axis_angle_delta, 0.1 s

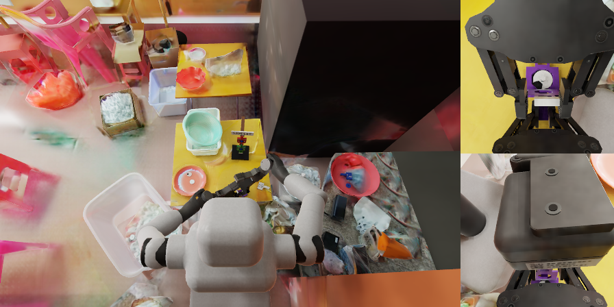R 364 -44 75, -30 63 -71, 91 41 -1, 28. L 360 -44 16, 30 -66 -69, -91 -41 0, 12. Camera -83 4 1414, 46 -1 -89, -2 -100 0

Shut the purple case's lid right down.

right position: -0.1 -0.1 -0.1; rotation: -0.96 0.24 -0.10 0.4; gripper: 1.3
left position: 0.0 0.0 -0.1; rotation: -0.15 0.99 -0.02 0.1; gripper: 0.0
